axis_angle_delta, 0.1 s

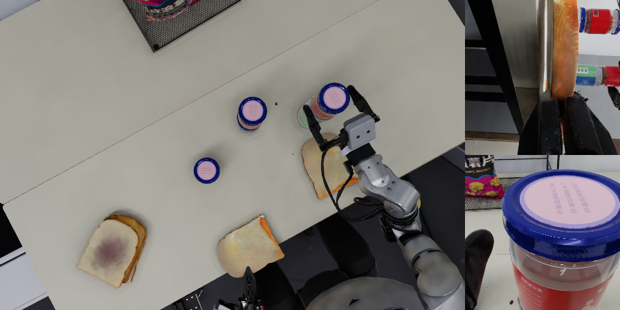R 383 -147 198, 98 -1 -21, -1 -100 1, 82. L 124 155 12, 93 -37 -4, 4 0 100, 4. Camera 339 91 986, 5 -2 -100, -45 -90 0

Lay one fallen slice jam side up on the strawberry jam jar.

right position: 0.0 0.1 -0.1; rotation: -0.19 0.97 0.16 0.2; gripper: 8.3
left position: 0.3 -0.1 1.3; rotation: 0.91 -0.35 -0.23 2.7; gripper: 0.0
